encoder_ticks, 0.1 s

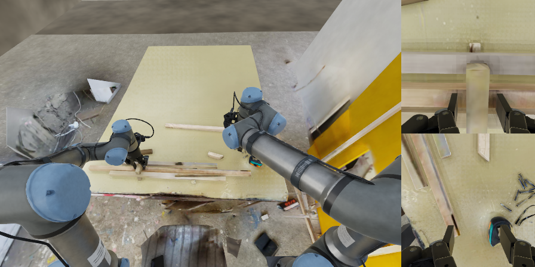R joints -60 -97 -102 -71 91 -38, 518 -256 191, -1 0 -100, 92 -39 -1, 54. L joints -88 -107 -115 -52 90 6, 502 279 41, -6 -1 -100, -9 -100 2, 45. Camera -42 -68 951, 65 1 -76, -2 -100 -3
1363,941,887,1236,3078,1615,54,1046,827,743,1460,3068,2118,45

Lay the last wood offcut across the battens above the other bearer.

1396,822,945,1286,3082,1647,53,1047,866,774,1393,3069,2124,45
